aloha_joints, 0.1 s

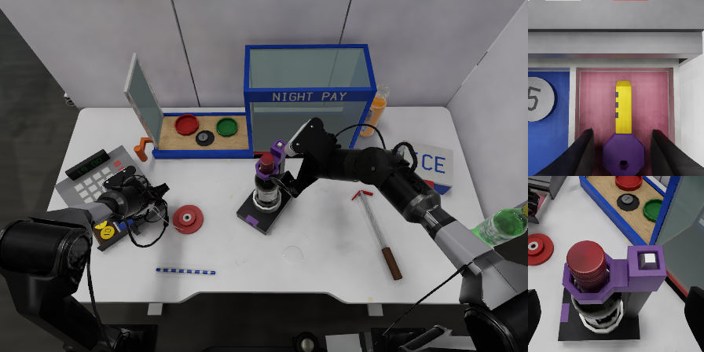R joints 27 91 -70 36 36 -52, 351 -48 253, 42 63 -65, 83 -56 -1, 99. L joints -9 104 -46 45 25 -89, 341 328 27, 31 26 -91, 66 -76 1, 37. Camera -4 -9 855, 47 2 -88, 2 -100 -1
[-0.149, 1.819, -0.796, 0.788, 0.436, -1.547, 0.37, 0.469, 1.584, -1.220, 0.629, 0.636, -0.912, 0.99]

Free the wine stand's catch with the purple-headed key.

[-0.150, 1.831, -0.803, 0.777, 0.437, -1.537, 0.37, 0.469, 1.584, -1.220, 0.629, 0.636, -0.912, 1.00]
